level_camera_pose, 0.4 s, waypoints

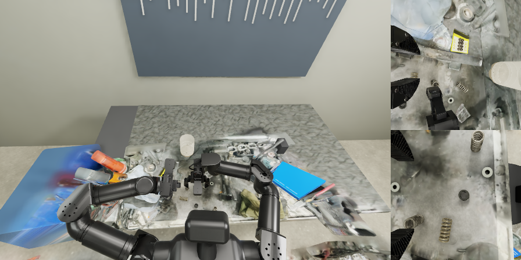R 39 1101 504, 0 100 -1, -100 0 -1, 105. L -101 969 458, 6 89 45, 100 -2 -8, 40. Camera 1199, 2 74 68, 100 -3 0
R510775376500600499400500499105 L475742364506589545600498492040

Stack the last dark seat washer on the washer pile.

done
